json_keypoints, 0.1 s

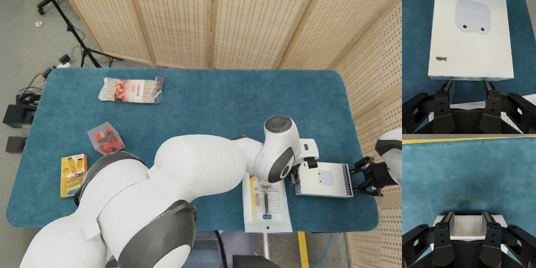R 371 -581 46, 0 26 -97, -100 5 1, 42. L 385 -367 41, -24 -43 -87, -97 5 25, 42. Camera 223 -28 847, 37 1 -93, 2 -100 0
{"right": {"points": [371.5, -612.7, 161.8, 402.3, -582.8, 45.5, 340.4, -579.9, 46.4]}, "left": {"points": [414.0, -315.4, 145.1, 354.5, -365.4, 48.4, 415.0, -368.4, 33.0]}}

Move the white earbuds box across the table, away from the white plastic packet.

{"right": {"points": [379.2, -547.8, 182.8, 408.7, -509.8, 68.6, 346.8, -507.6, 70.2]}, "left": {"points": [413.4, -314.9, 183.0, 354.9, -371.2, 89.4, 415.4, -374.6, 74.4]}}
